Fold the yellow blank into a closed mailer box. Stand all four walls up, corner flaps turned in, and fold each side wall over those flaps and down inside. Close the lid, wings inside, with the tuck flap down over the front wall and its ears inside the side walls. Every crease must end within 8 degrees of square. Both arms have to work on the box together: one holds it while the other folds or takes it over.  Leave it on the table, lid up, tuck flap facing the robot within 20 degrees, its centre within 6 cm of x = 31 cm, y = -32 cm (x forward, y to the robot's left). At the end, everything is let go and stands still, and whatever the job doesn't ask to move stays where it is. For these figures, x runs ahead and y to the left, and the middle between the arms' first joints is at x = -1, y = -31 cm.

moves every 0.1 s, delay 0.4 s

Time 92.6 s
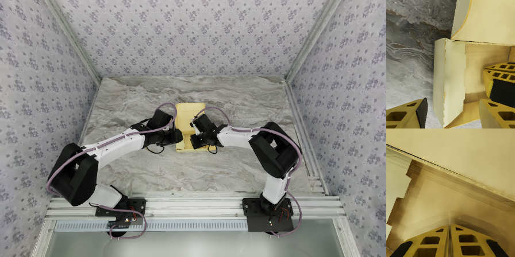C560 R500711354459586531586526544000 L478695350536586535591460505045

R521542478490501488500 L499499501
R521542478490501488500 L499498501
R521541477490501488500 L499498502
R521542478490501488500 L499499501
R521542478490501488500
R521542478490501488500
R521542477490501488500
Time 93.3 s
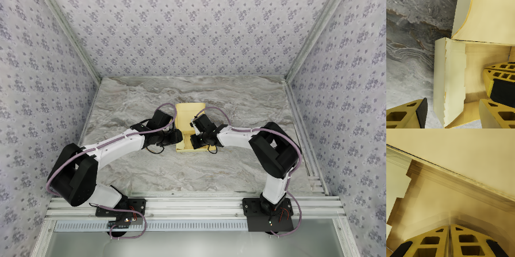C560 R500711354459586531586526544000 L478695350536586536591459505045

R521541477490501488500
R517528483490502488500
R513515489490503488500
R512511491490503488500
R508498496491503489500
R505486501493504491500
R503483503495504493500
R506476503497503495500
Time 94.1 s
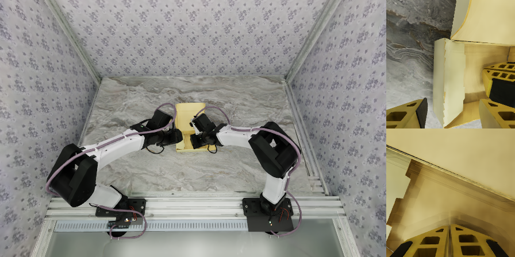C560 R500711354461587529587525543000 L478695350537586536591459505045

R512475500497503495500
R514471499497503495500 L500515502502500502500
R512463501499502497500 L500529503505500505500
R511462503 L500535504506500506500
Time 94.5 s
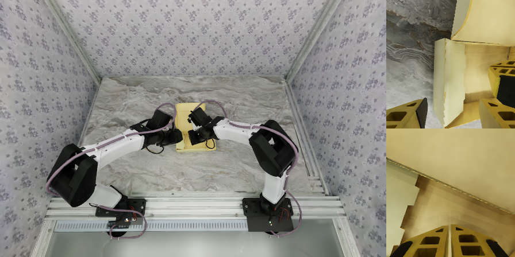C560 R499706356465590525588523541000 L478695350537586536591459505045

R513462499499508501500 L503531505505500511494
R515464494496515502500 L508521506504501515494
R516465491494520504500 L510515506504501519500
R515464491494524505500 L509511507503500521500
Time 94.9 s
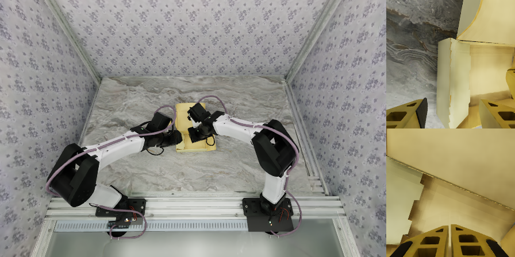C560 R501701356468592522589522539000 L477699350535585538591460505045

R515463492494526506500 L503511506502499525489
R516463492494527506500 L495515503500498528489
R527467492497521500536 L490515499499497524482
R539471491501514494536 L487513497498497519488
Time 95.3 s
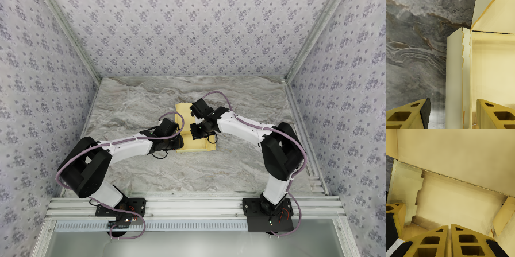C560 R503693354468592522593525529000 L479706350525588541596471502039

R547475491503509489522 L488509496498497515494
R543481492504507489500 L493507497498498511500
R533498496502505485505 L496505497498498509493
R524513499501503483505 L497504497498499507493
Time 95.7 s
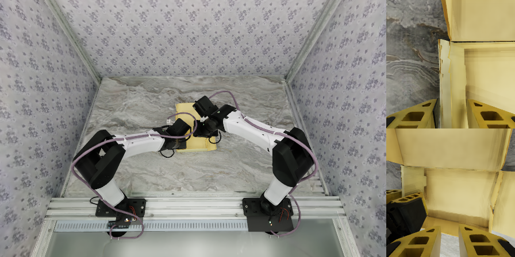C560 R507686351469592524595530509024 L481708352509590543599489500020

R518520502500502483500 L498504497498499507500
R514521504499501484500 L499504497498499506490
R511517503500500485500 L499504497497499506490
R509511503501500487500 L500504497498499506500
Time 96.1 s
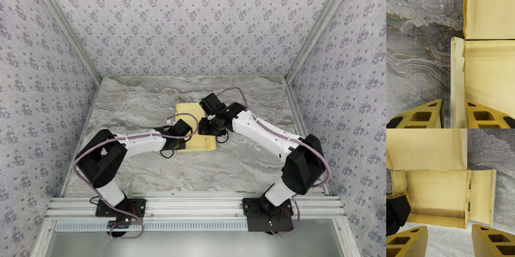C560 R515680351477593529597523504039 L479709352504590544600495501012

R507505504502500489500 L500504497498499506500
R506503505502500490500 L500504497498499505500
R507504505501500490500 L500504498498499505496
R507505503501499491500 L500503498498499505496
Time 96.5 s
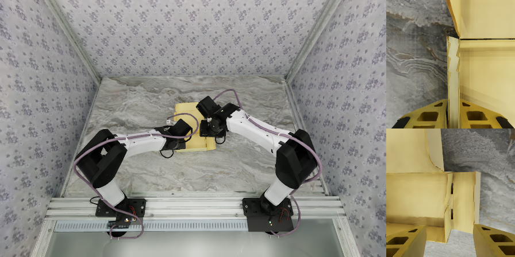C560 R518687352489595528599511502040 L478709352503590544600496502005

R507503501500499492500 L501503498498499505496
R506500500501499493500 L501502498498499505496
R506499499501499494500 L501502498498499505496
R505498499500499494500 L501503498498499505496
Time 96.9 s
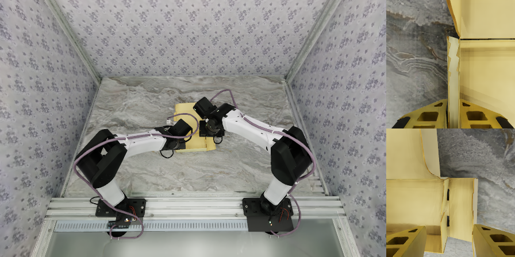C560 R518689354494595529600506502040 L478709352503590543600496501005

R505498499500499495500 L501503498498499505496
R505498499500499495500 L501504498498499505496
R506499499500499495500 L501504498498499505496
R506499498500499495500 L501504498498499505496
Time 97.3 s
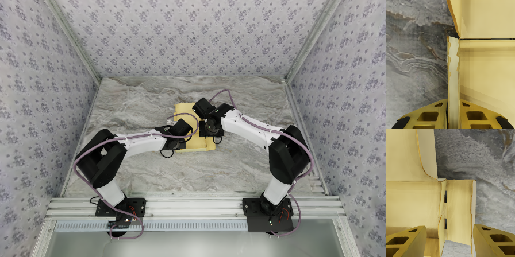C560 R518690354496595530600504502040 L478708352502590543600497502005

R506499498500499495500 L501504498498499505496
R506499498500500495500 L501504498498499505496
R506499498500500495500 L501504498498499505496
R506499499500500495500 L501504498498499505496
R506499498500500495500 L500503498499499504496
R506499499500500495500 L498503498499498503496
R506499499500500495500 L497503498
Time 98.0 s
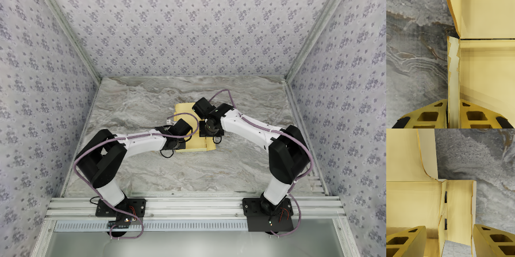C560 R518690355496595530600504502040 L478708352502590543600497501005

R506499498500500495500 L498502499
R506499498500500495500 L498502499
R506499499500500495500 L498502499
R506499499500500495500 L498502499
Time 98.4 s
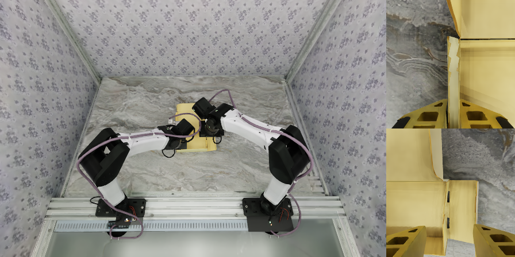C560 R518690355496595530600504502040 L479709352500590543600500501005

R506499498500500495500 L498502499
R506499498500500495500 L498502499
R506499498500500495500 L498502499
R506499498500499495500 L498502498
R506499498500500495500 L499502498
R505499499500500496500 L499502498
R504499499500499496500 L499502498
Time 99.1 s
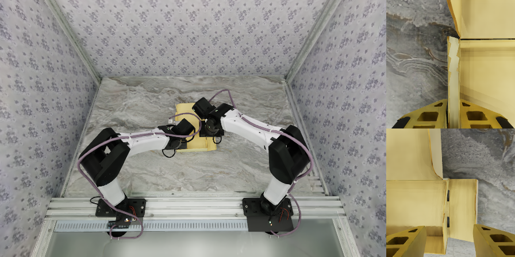C560 R518690355496595530600504502040 L479709352499590543600500502005

R504499499500499496500 L498502498
R504499499500499496500 L499502498
R516505498500500497500 L499502498
R528512497500500497500 L498502498
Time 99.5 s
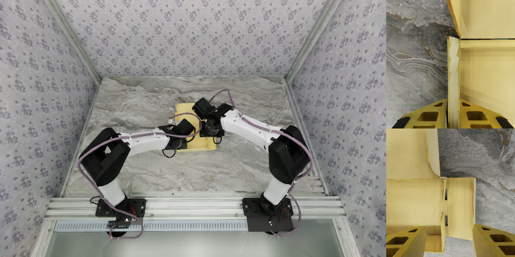C560 R519690354497595530600502502040 L479709352498590543600500503005

R527522496500500497500 L498502498
R519522499 L499502498
R505518505504499502500 L499502498
R500519507505499503500 L499502498
R499513506505499502486 L499502498
R500508505504500502486 L499502498
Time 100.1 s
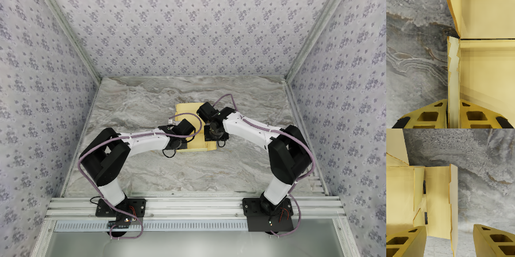C560 R526697351503597525600497501040 L479709352498590543600500503005

R500503505503500501479 L498502498
R501503504502500500486 L499502498
R503503502501500500481 L499502499
R503503501501500499487 L499502498
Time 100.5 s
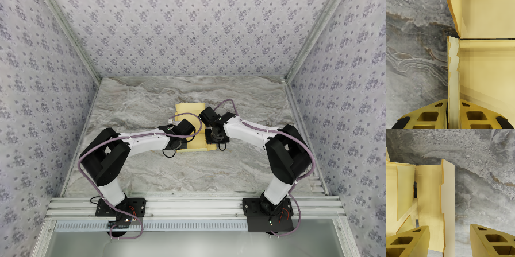C560 R526702352501596527600498502030 L479709352498590543600500503005

R501497501 L500501498
R499490500 L501501499
R498485501 L501501499
R496480501 L501501499
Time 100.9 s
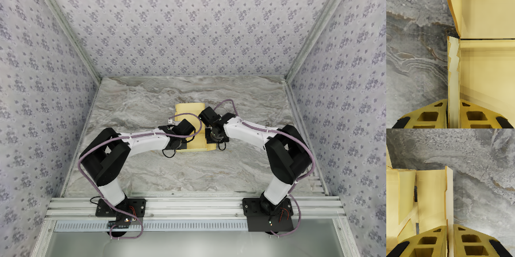C560 R526702353501596529600499502002 L479709352497590543600502503005

R494479501 L501501499
R495481500 L501501499
R494483500 L501501498
R494485500 L501501498
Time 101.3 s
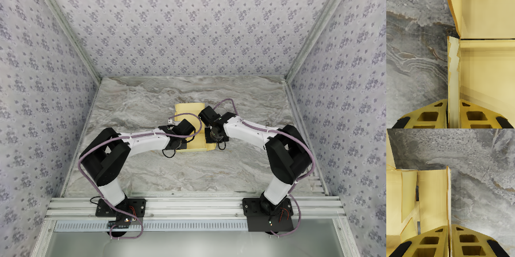C560 R525701353500596529600499503001 L478709352497590543600502504005

R493487500 L501501498
R493489500 L499502498
R496492501501501499540 L498502498
R499494501501501499540 L498502498
